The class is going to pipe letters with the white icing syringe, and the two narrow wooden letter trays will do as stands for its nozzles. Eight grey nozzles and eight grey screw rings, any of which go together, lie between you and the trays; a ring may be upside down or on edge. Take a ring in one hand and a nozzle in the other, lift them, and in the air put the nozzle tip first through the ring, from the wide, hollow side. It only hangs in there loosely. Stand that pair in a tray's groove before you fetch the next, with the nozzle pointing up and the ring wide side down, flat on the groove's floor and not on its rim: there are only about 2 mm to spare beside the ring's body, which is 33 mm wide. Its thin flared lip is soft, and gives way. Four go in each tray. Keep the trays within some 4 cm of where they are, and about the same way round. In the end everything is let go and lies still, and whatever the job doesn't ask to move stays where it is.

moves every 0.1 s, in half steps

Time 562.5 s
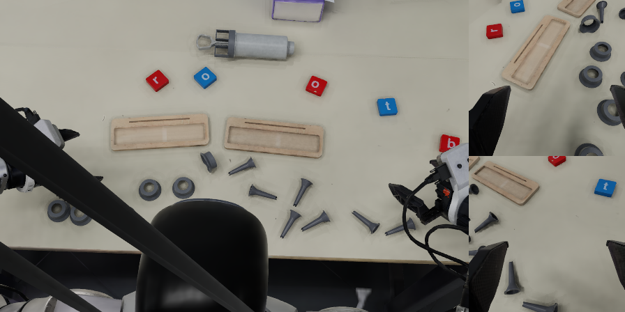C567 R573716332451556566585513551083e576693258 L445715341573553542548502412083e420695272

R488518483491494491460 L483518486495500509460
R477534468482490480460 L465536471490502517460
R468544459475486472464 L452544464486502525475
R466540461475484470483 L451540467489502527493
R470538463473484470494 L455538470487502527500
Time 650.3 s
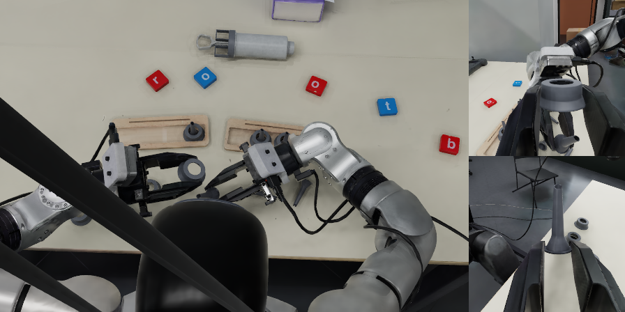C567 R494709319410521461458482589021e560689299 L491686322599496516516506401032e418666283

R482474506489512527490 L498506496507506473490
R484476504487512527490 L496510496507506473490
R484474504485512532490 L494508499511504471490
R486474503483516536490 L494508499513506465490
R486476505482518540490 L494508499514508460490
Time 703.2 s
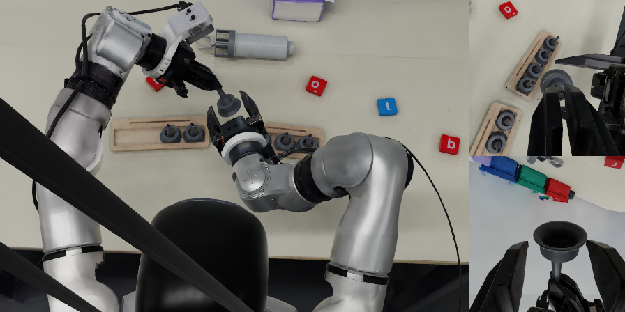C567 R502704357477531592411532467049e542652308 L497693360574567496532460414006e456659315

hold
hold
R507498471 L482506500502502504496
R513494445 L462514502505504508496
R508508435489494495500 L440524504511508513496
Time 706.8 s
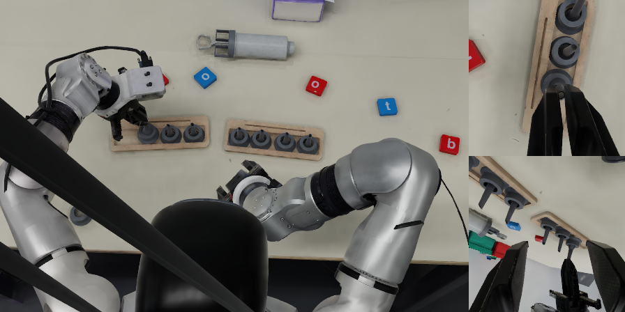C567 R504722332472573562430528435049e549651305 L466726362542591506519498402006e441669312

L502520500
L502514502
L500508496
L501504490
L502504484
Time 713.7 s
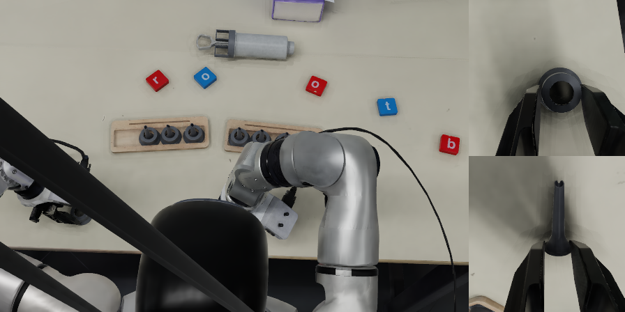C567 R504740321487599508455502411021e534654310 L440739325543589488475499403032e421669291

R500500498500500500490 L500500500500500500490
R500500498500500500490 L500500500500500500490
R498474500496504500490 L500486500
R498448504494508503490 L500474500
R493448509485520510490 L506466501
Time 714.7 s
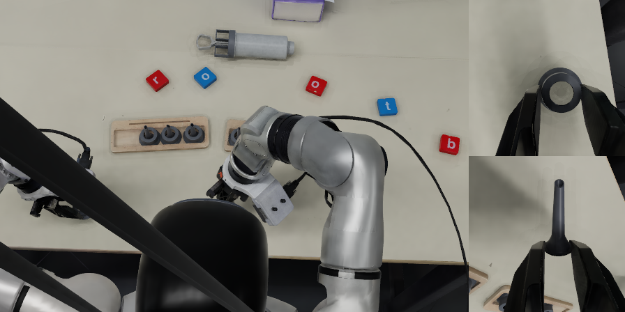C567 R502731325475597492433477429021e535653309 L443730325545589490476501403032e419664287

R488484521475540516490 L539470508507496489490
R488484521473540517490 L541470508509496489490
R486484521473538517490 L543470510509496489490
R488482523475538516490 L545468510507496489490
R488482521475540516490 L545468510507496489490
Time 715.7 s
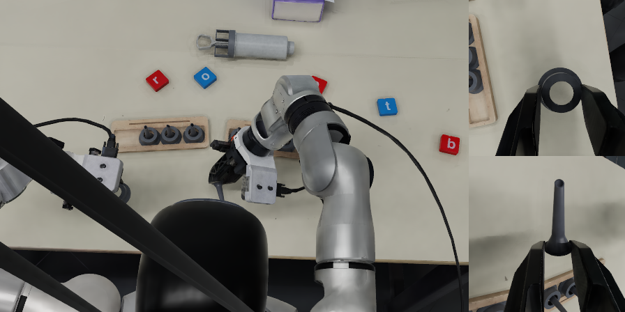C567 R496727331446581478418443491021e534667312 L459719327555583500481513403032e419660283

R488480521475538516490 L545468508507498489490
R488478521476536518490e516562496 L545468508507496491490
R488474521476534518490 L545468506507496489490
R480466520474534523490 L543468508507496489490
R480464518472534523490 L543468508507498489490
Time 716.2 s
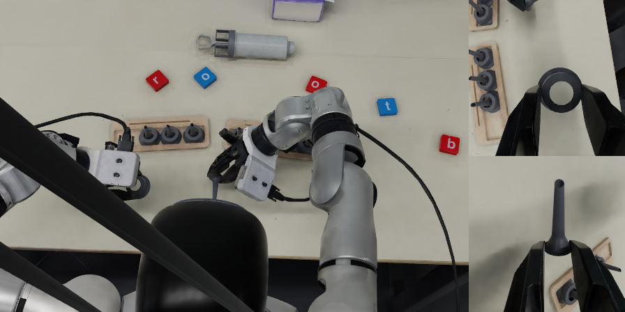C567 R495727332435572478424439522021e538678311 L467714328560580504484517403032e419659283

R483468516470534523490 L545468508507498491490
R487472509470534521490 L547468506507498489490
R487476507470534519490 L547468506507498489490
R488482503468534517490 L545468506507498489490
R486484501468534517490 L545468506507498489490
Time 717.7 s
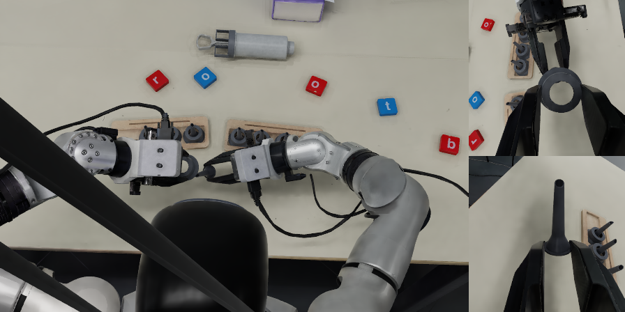C567 R492720333408540495478461589021e555677306 L486703331570569517493531405032e421658288

R495488507483520512490 L517500504505500493490
R497488506479524512490 L517506504505500493490
R499490506487516509490 L512502503506500495490e498514504
R496492504492508505490 L508498501e498512502
R497492506 L506490503506502499490
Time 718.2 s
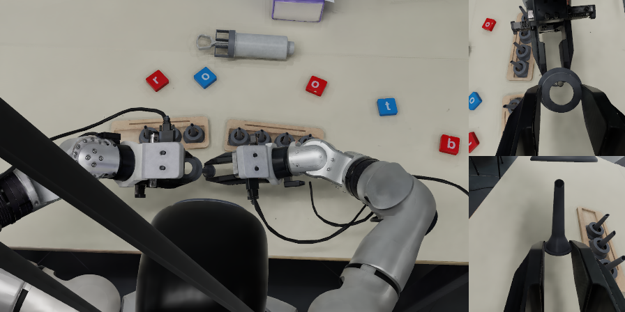C567 R492720334407536501490470595021e557676305 L487705331572566519496532405032e421660289

R496490504 L509486505506504499490
R496488504 L506492501
R496490504 L506494501
R497490506 L502494502
R498492504
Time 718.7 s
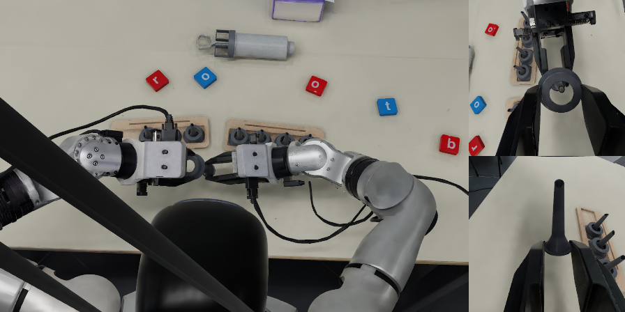C567 R491720334406535502491471595021e557676305 L488703331573566519494533406032e421660289

R498494502
R498496502
hold
hold
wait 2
R500494498
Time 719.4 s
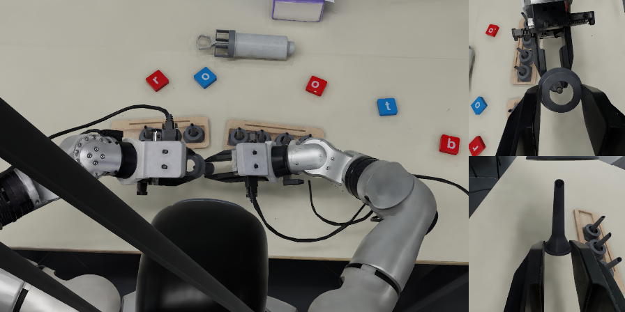C567 R491719335406535502491470595021e557675305 L488703331573566519494533406032e421660289

R500486496
R493472491
R488464485
R484462477
R481462474
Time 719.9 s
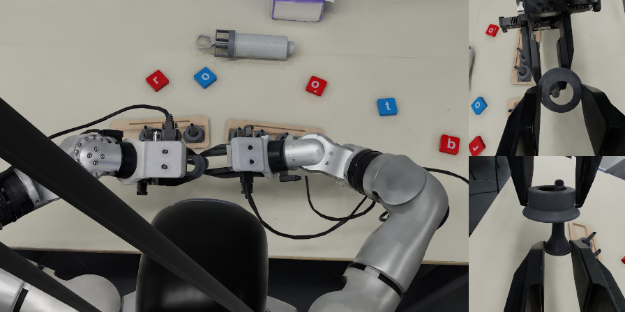C567 R489710333406534503492469595021e558669305 L488703331573566519494533406032e421660289

R488480481
R495498488
R500506496
R502506498
R502504498
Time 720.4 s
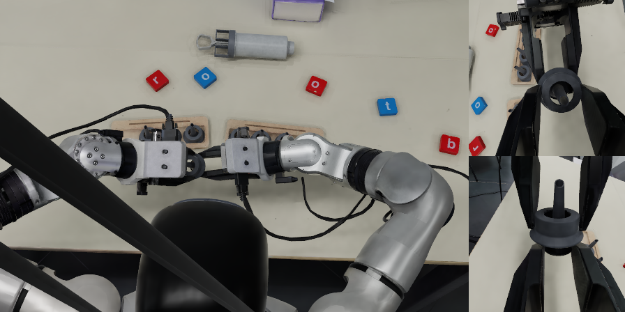C567 R487708331406534502491470595021e559666304 L488703331573566519494533406032e421660289

R502504500
R502504498
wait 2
L500500500500500500514
L500500500500500500509
L500500500500500500505
hold
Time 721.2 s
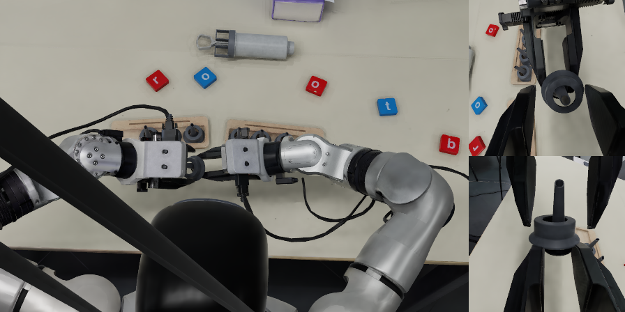C567 R488708331406535502491470595021e559666304 L488703331573566519494533406040e421660289

hold
hold
L496486496502500500500
L489472493506498497500
L493478493
L501490492
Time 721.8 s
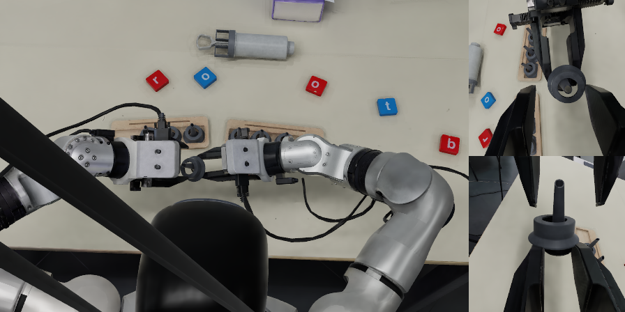C567 R488709331406535502491470595021e559666304 L486700331572566522495537407040e420659286

L506498495
L504498498
hold
hold
hold
hold
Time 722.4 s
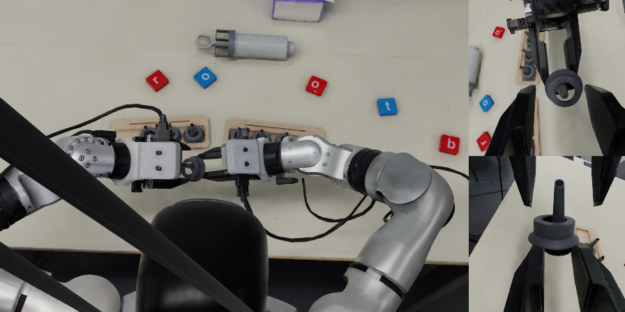C567 R488709331406535502491470595021e559666304 L487700331573565521495536407040e420659286

hold
hold
L500500500498500500460
L500500500498500500460
L500500500500500502476
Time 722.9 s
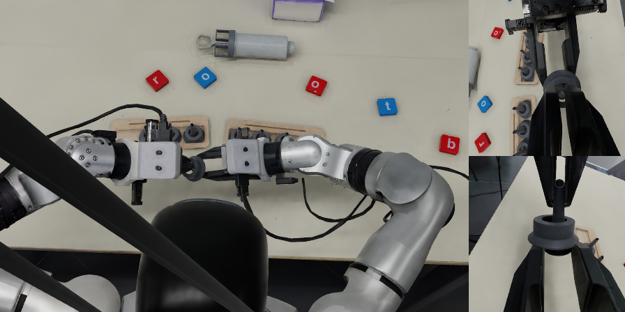C567 R488708331406535503492470595021e559666304 L487700330573565520495535407006e420659286

L500500502502500502495
hold
hold
hold
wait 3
R500500500500500500530
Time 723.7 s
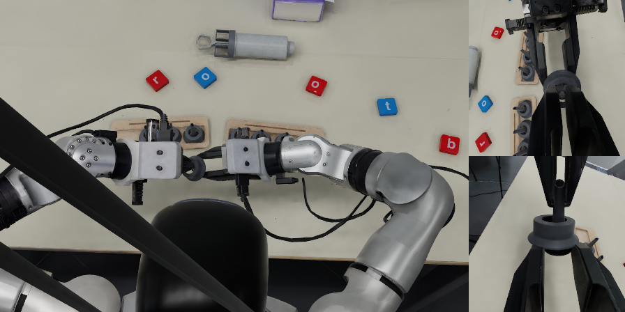C567 R488709331406535503491470595025e559666304 L487700331573565521495536407006e420659286

R500500500500500500530
R500500502500500500520
hold
hold
hold
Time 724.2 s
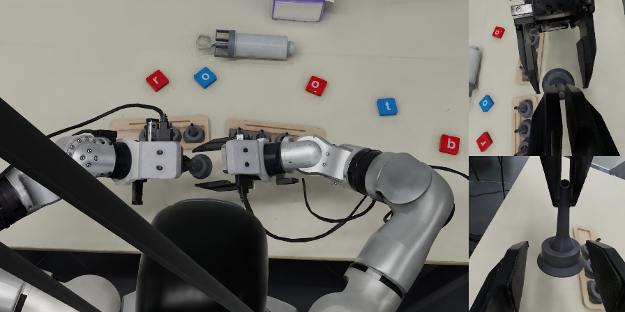C567 R488709331406535502491470595049e559666304 L487700331573565521495536407006e420659286

hold
R528490499 L493502507498500500496
R556484499 L483504516496498500496
R556486497 L484504518
R555490491496508496500 L474510525492494505496
R565494490491518491500 L465514534489492509496
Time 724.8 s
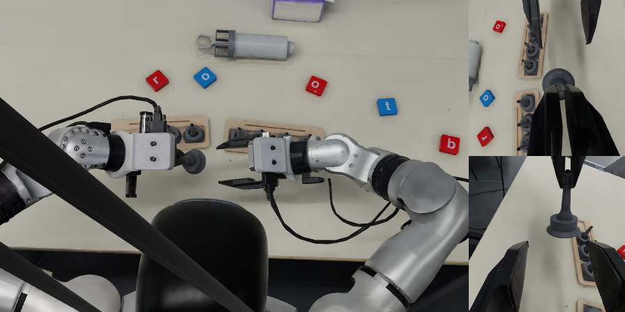C567 R497706331406535504493470595049e564664300 L485700333572566520495534406006e420659287

R573496489491522487500 L460516540487490511496
R571502483488520485500 L454516547489488511496
R575504483486520483500 L451516549489488511496
R575506483486520483500e536488434 L447514551489488511496
R575508483484520483500e532494433 L445514554487488511496
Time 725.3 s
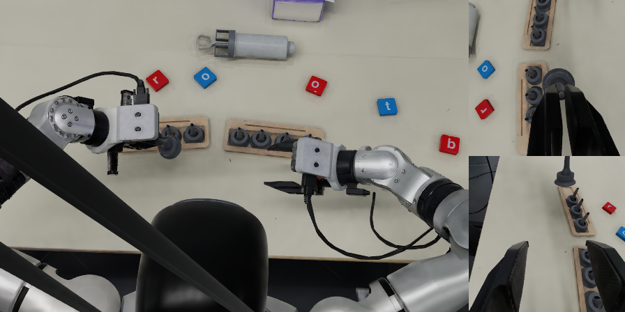C567 R515705330413545519509477597049e573658286 L476704343565574518499524403006e422660291

R575504485486520483500 L445512554489488511496
R567500487488518485500 L449510551491490509496
R569502487488520485500 L447512551491488509496
R575508485486522483500 L445514554489488511496
R571508485487522485500 L448514547489488511496
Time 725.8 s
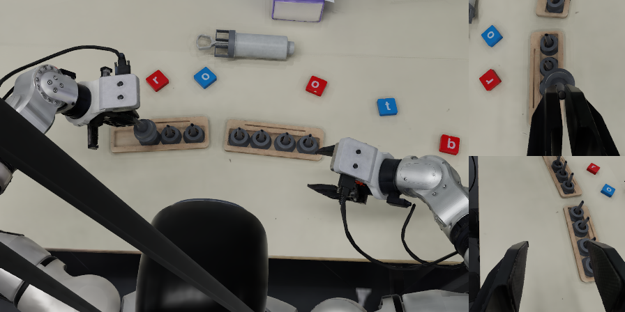C567 R534704328424557531526483595049e577657271 L464708354557581514505514401006e426663299

R571508485486522483500 L452518543489486511496
R575508485484524483500 L458522538489486511496
R565506488487522485500 L465520530491488511496
R561504490488520485500 L470526519491488511496
R560502492488520485500 L479532510491488511496
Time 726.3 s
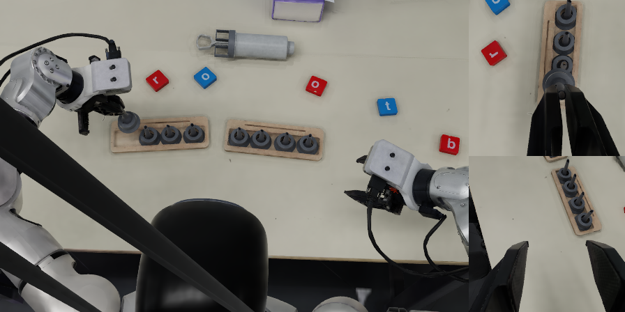C567 R548704326436567538541488590049e578658262 L458714361550586512511507401006e432666305

R556502495490520485500 L487534507491490509496
R542502496493514487500 L486524505493492509496
R536500497493512489500 L488520503493492507496
R532500497493512491500 L490520501493492507496
R528500499495512490500 L492520501495492507496
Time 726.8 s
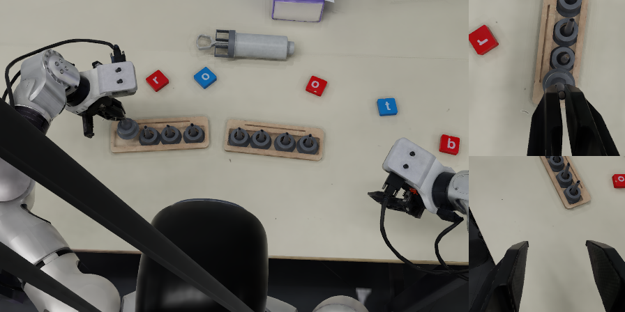C567 R556704325445573541550490586049e578659258 L458719361545589508515502401006e434668308

R524500500495510492500 L492518501497494506496
R522500498495508492500 L492516503497494506496
R520500498497508492500 L494514503496494504496
R522500500497508492500 L492514503496494504496
R518500498497506494500 L492512501496494504496
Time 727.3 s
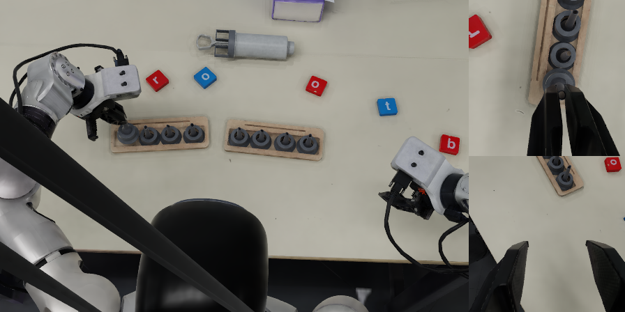C567 R560705324451576542555490583049e578659257 L458723361543590507518499402006e436669309

R510500499498504496500 L492508501498496504496
R508498501 L492502501
R504498502 L492500503
L494500501
L494500503
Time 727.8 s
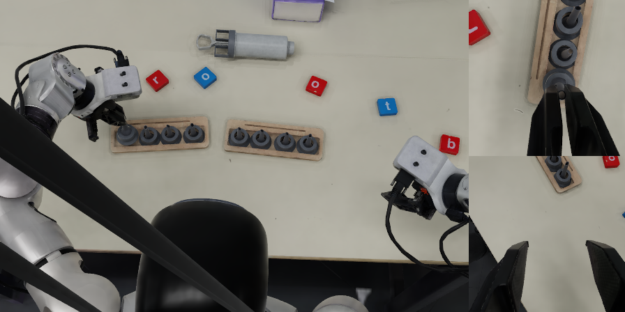C567 R561704324452577542557490582049e578659257 L457724361541591507519499402006e436670309

L496500500
L496498502
hold
hold
hold
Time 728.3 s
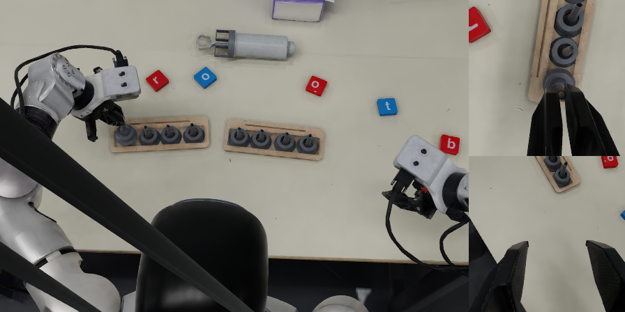C567 R561704325453577542556490582049e578659257 L457724361541591507519499402006e436670309

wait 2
L500514502
L500524502
L498530502
L500526502
L500518502
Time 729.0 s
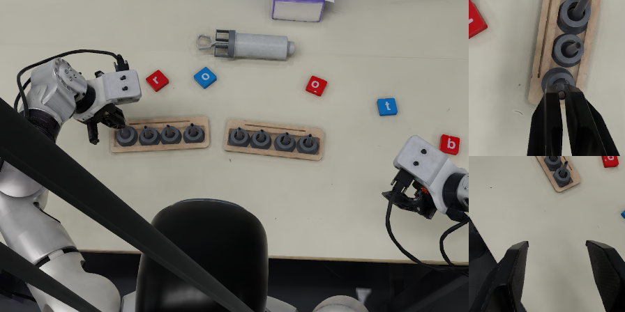C567 R562704324453577542556490582049e578659257 L456727362541591507520499402006e437672309

L501510494
L501508486
L504508480
L504508482
L503512488
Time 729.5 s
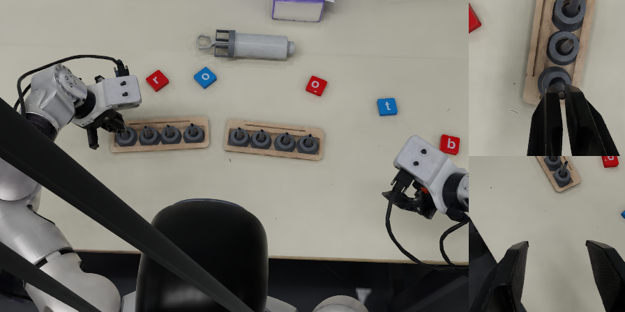C567 R562704324453577542556490582049e578659257 L456728360540591508519500402006e435672308

L503514494
L502512498
L504508498
L504504498
L504504496
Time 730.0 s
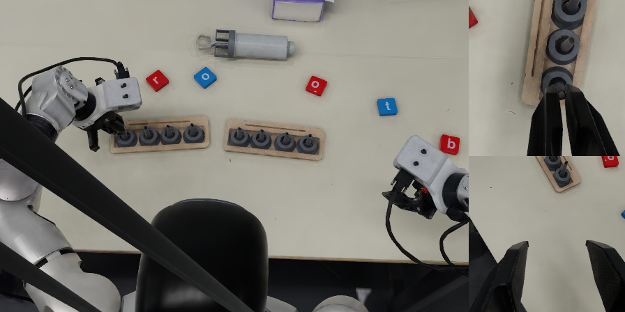C567 R562704324453577542556490582049e578659257 L456729360540591508520500402006e435672308

L504504496
L504506498
L502504498
hold
hold
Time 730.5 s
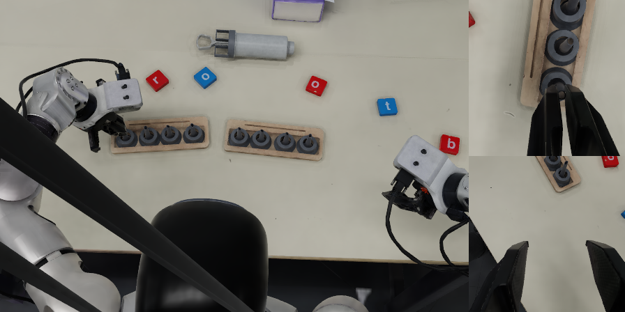C567 R562704324453577542556490582049e578659257 L456730360540591507519499402006e435672308

hold
hold
L500500500500500500540
L500498500500500500540
L498468500500500500535
L496436500500500500515
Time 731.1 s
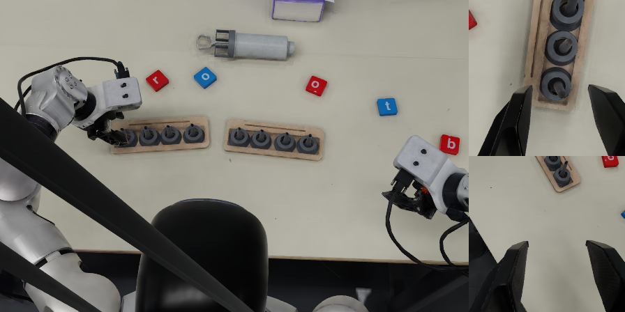C567 R562704324453577542556490582049e578659257 L456727360541591508519500402048e434671308

L482402496
L467390489
L473428489
L487474493
L496500496
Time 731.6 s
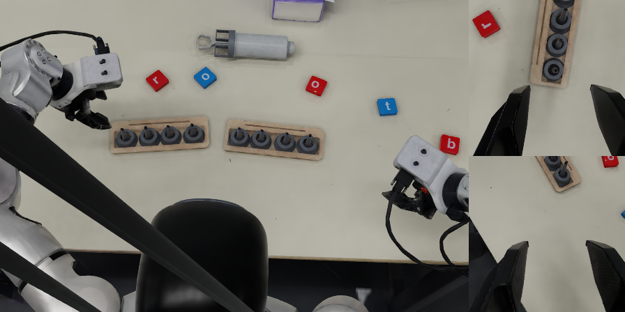C567 R562704324453577542556490582049e578659257 L452711359542590507519499402050e432663305

L496500500
hold
L496500500
hold
hold
